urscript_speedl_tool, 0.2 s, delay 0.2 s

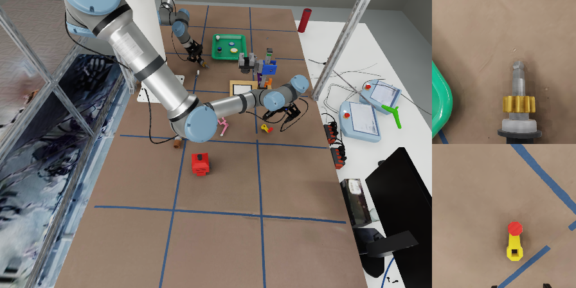R 290 899 798, -21 95 24, -74 1 -68, 48. L -110 976 1404, 36 90 24, -65 43 -62, 27. Camera 1005, 1 82 57, 100 -1 0

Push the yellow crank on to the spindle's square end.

speedl(in_tool([0.049, 0.001, 0.075, 0.00, 0.00, 0.00]), a=5) # right
rq_move(114) # right
speedl(in_tool([0.000, 0.000, 0.000, 0.00, 0.00, 0.00]), a=5) # left
rq_move(255) # left
